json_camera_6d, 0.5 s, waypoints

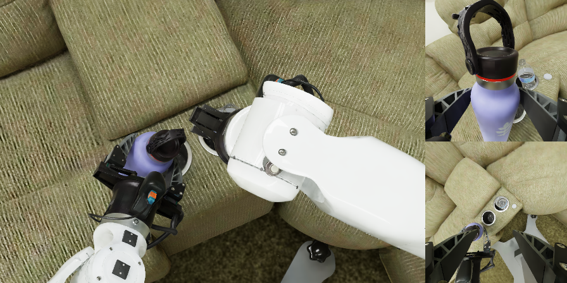R 26 1 770, -15 -2 99, 89 43 14, 70. L -101 17 902, 19 -69 70, 81 51 28, 73. Camera 1039, 0 -33 -94
{"right": {"position": [0.026, 0.001, 0.770], "rotation": [0.428, -0.902, 0.045, 0.892, 0.430, 0.141], "gripper": 0.070}, "left": {"position": [-0.101, 0.017, 0.902], "rotation": [0.551, -0.513, -0.659, 0.813, 0.510, 0.282], "gripper": 0.073}}

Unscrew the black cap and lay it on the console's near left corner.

{"right": {"position": [-0.012, 0.011, 0.760], "rotation": [0.545, -0.834, 0.091, 0.824, 0.552, 0.128], "gripper": 0.070}, "left": {"position": [-0.077, 0.020, 0.899], "rotation": [0.349, -0.447, -0.824, 0.923, 0.314, 0.221], "gripper": 0.031}}
